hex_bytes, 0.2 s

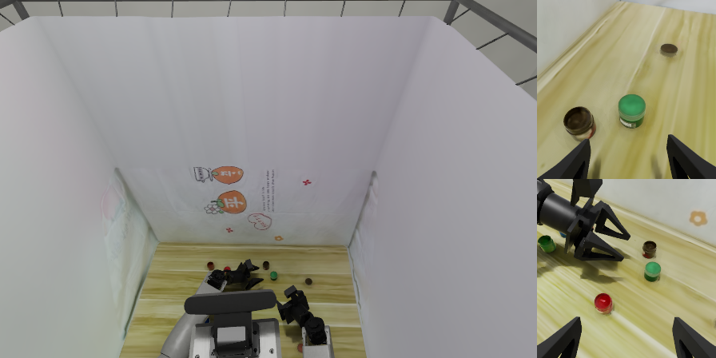R 55 1148 435, -46 50 73, 84 0 53, 70. L -56 1253 581, 85 43 31, 34 0 -94, 58. Camera 1332, -1 72 69, 100 1 0

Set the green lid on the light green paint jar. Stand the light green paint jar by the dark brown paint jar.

8008008008008008003777E67F8806800800800565
